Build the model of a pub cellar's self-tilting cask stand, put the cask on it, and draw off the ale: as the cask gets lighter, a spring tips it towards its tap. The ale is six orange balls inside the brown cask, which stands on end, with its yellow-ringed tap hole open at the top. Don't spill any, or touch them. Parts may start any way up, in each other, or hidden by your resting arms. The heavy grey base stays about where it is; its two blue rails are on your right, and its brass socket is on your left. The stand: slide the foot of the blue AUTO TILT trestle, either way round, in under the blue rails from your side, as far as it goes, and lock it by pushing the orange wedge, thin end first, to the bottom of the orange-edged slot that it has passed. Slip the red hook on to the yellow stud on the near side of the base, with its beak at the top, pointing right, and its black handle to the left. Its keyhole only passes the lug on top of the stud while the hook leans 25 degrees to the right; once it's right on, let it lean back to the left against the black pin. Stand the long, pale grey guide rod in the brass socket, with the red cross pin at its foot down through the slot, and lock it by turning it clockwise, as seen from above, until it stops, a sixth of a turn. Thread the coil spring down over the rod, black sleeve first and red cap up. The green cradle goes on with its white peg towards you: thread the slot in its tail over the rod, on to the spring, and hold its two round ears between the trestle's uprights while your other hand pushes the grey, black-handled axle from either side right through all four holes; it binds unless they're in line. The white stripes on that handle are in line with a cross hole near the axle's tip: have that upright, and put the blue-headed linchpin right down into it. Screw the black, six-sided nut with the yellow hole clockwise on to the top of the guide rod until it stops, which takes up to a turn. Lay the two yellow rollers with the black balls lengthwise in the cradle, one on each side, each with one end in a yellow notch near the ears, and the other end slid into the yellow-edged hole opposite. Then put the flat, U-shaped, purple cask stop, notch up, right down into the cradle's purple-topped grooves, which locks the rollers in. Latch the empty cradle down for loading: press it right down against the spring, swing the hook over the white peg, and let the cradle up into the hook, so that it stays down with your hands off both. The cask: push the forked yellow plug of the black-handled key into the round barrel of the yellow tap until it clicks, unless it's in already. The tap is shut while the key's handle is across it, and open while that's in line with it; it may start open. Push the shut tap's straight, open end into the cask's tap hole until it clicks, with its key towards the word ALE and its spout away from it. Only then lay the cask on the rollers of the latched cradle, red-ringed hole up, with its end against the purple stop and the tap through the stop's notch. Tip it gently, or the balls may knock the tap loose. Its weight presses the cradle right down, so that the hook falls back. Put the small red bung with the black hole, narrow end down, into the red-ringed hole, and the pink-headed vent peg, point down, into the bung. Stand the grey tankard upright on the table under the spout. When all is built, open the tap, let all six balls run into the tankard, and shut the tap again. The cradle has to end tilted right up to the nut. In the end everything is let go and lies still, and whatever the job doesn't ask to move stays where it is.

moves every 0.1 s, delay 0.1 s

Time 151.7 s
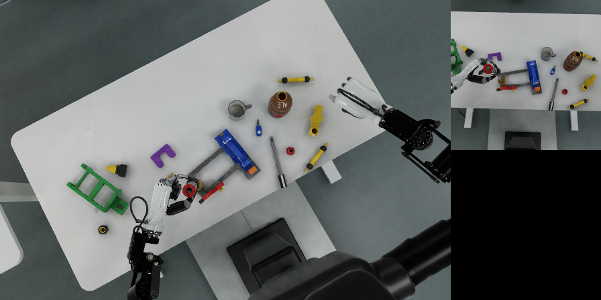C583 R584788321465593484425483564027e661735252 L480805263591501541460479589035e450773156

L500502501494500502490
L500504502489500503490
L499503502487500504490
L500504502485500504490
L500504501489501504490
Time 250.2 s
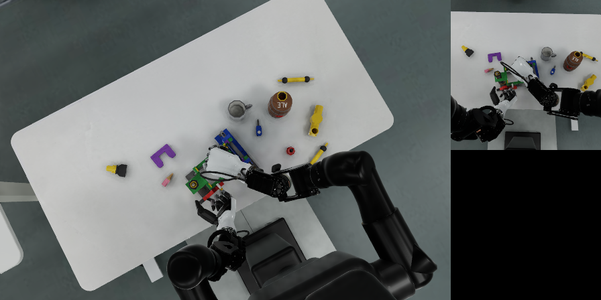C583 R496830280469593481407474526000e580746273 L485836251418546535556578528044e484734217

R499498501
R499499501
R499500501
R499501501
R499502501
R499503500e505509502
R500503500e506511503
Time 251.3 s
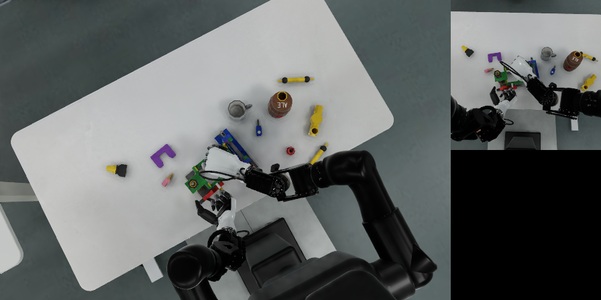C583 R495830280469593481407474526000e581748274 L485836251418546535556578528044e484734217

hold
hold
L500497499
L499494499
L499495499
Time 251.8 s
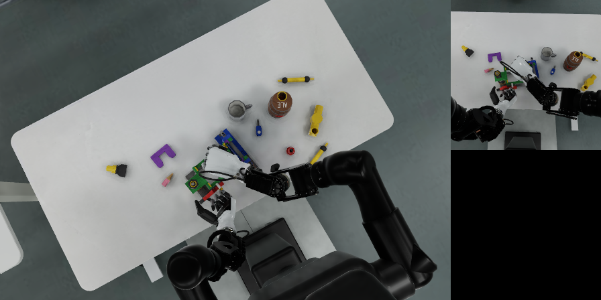C583 R495830280469593481407474526000e581748274 L485836251418545535555578528044e484733217

L501495500
L502494500
L502495500
L502495500
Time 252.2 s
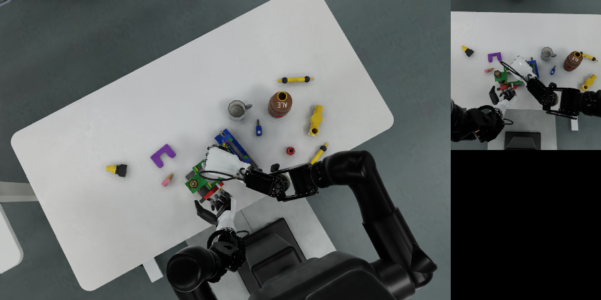C583 R495830280469593481407474526000e581748274 L485834251418545535555578528044e484731216

L502494500
L502495501
L503495501
L503494501
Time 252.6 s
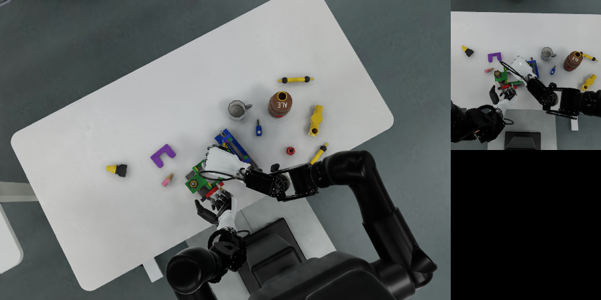C583 R495830280469593481407474526000e581748274 L486831252418545535555578528044e484729216

L503495501
L503496501
L504495502
L504496502
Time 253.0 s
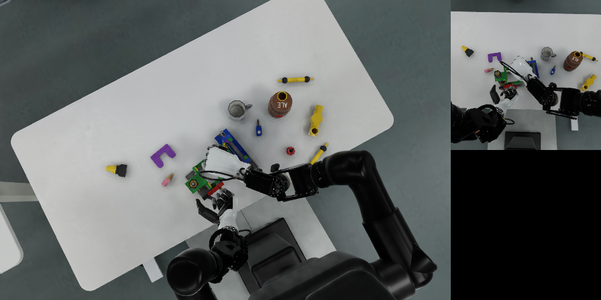C583 R495830280469593481407474526000e581748274 L487829252418545535555578528044e485727216

L504496502
L504495502
L504496501
L503499500
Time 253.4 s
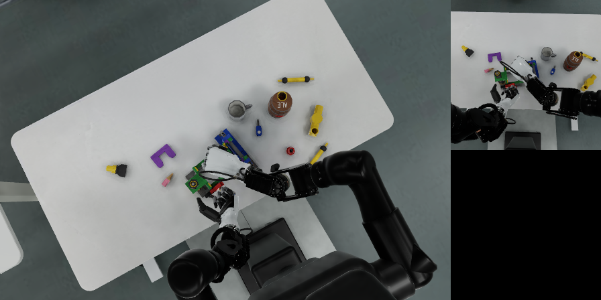C583 R495830280469593481407474526000e581748274 L487828253418545535555578528044e486726215

L500500500
hold
hold
hold
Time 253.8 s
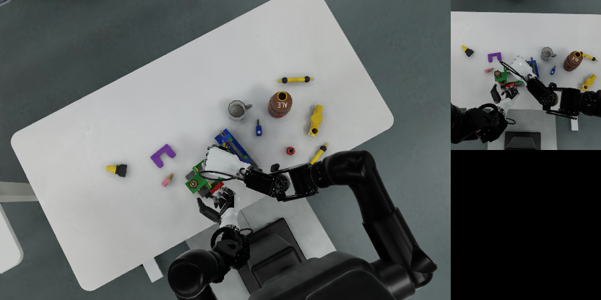C583 R495830280469593481407474526000e581748274 L487828253418545535555579528044e486725215

hold
R501495500
R503492501
R503481503
R503472504501500501500
R501471504e512485505
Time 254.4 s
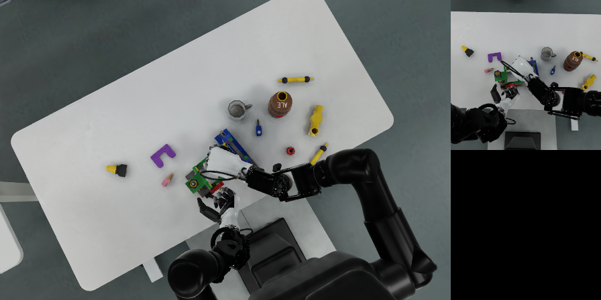C583 R497826280470593481407475526000e583745275 L488828253418546535555578528044e486725215

R501476504e511489504
R501488504
R499494503
R499497501
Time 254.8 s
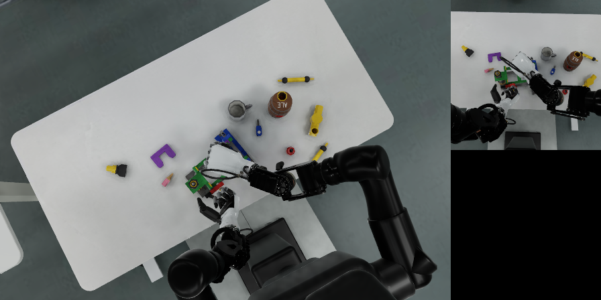C583 R497819281469593482407474526000e586741276 L488828253418546535555578528045e486725215

R499497501
R498498500
R498498500
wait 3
L501504500
L502508500
L507508496
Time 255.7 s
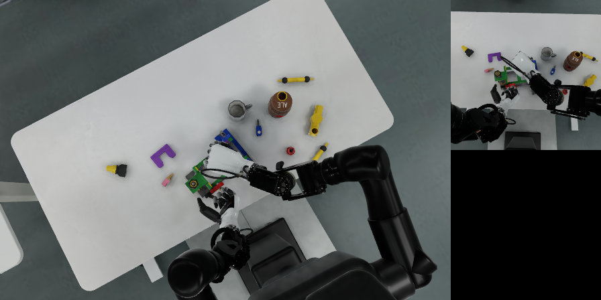C583 R497818281469593482407474526000e586740276 L488828253418546535556578528045e486726216

L511506492
L514505490
L513503489
L508502493
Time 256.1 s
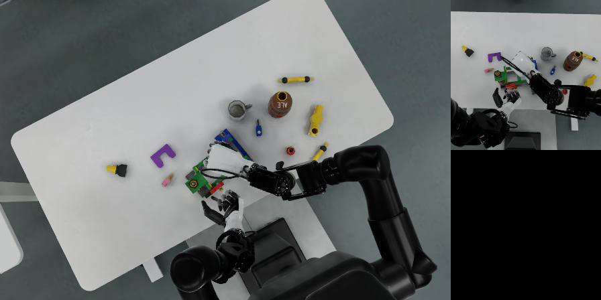C583 R497818281469593482407474526000e586740276 L491830251418545535555578529045e487730217

L504502497
hold
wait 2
R512498501498501501532 L490498495501496497500
R523496502497503501532 L478494491502493493500
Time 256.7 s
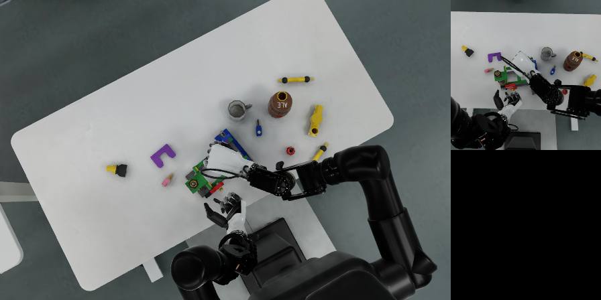C583 R497818281468593481407473526005e588740276 L493830249418546535556578529045e485730216

R543499508495505501518 L458488484503488487500
R556501509492506502505 L445482480504483483500
R565507512491508503500 L437476479505477478500
R567510512491508503500 L438472482507474474500
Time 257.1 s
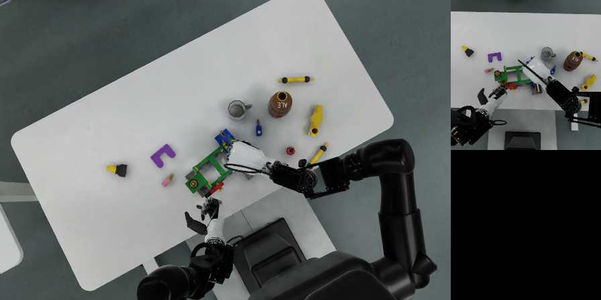C583 R514818282464590475409473533026e602738279 L476825242425562522565563543045e469722202

R568514510490508502500 L439469484508471472500
R567515511491508502500 L442468486509470471500
R566517511491508502500 L446468490509471472500e487492425
R566519510491508503500e556508482 L450468491509471472500e494500437
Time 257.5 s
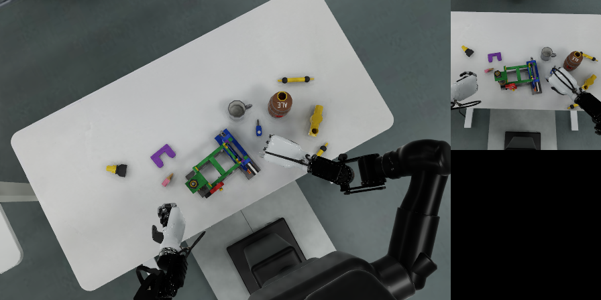C583 R540823285459585466413475543026e624738278 L454814235453588504561529574045e454713169

R566522510491508502500e552510479 L456468494509472472500
R571528510490509500500 L460469496509472471500
R562527509492508501500 L465469499509472471500
R553526507494507501500 L470469500509473471500
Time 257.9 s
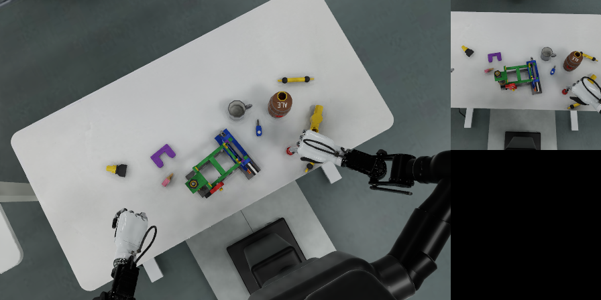C583 R565831289452578460419477553026e642741272 L437802232493600504530499595045e453715148

R538522503495505500500e517513489 L481472504508476474500
R526517501497503499500e515512490 L491475508507478477500
R519515497497502498500 L500482509505485483500
R509507497 L503488509504490489500
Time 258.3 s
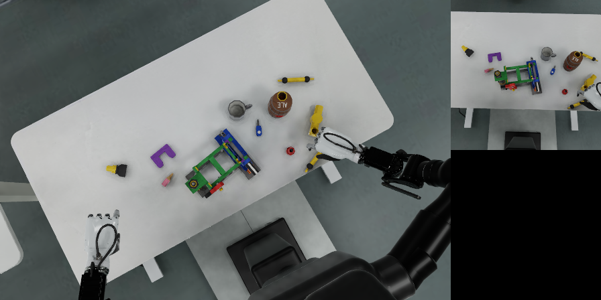C583 R577838291449575458422479559026e647745268 L431791234527595517492484598045e452719142

R502501499 L503494505502495495500
R502501499e505502496 L502498501
R502501499e505502496
R506505496
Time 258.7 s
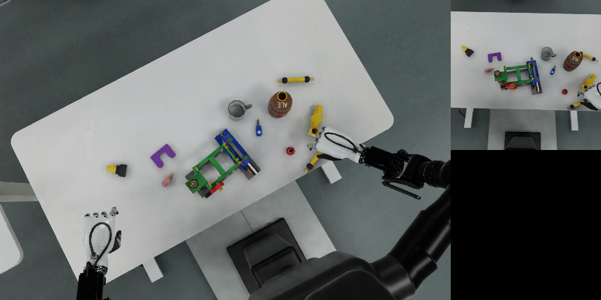C583 R578838291448575458422479559026e648746267 L431789236532592522485483597045e452719142

hold
R499498502
R499498502
hold
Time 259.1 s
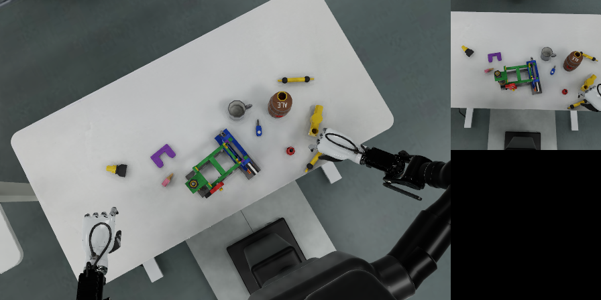C583 R578839291449575458422480559026e649746267 L432789236532592522484482597045e452719141

hold
hold
hold
R502507491
R505514483
